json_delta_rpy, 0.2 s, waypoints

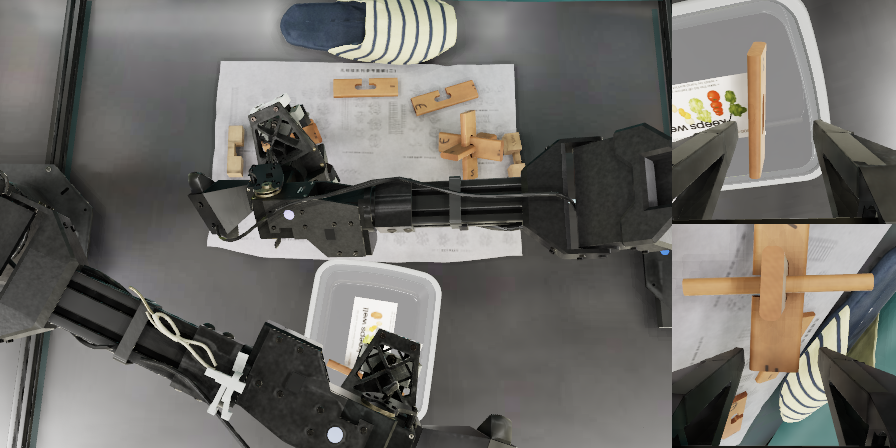R 136 75 68, 66 -9 -75, 70 44 57, 41. L -186 -13 143, 6 -7 -100, -94 32 -8, 41. Camera -141 14 790, 22 3 -98, 3 -100 -2

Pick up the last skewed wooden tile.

{"right": {"position": {"x": -6.7, "y": 0.7, "z": 8.0}, "rotation": {"roll": 0.0, "pitch": -0.2, "yaw": 0.0}}, "left": {"position": {"x": -2.5, "y": 0.8, "z": -6.4}, "rotation": {"roll": 5.1, "pitch": 3.2, "yaw": -4.2}, "grip": 0.69}}
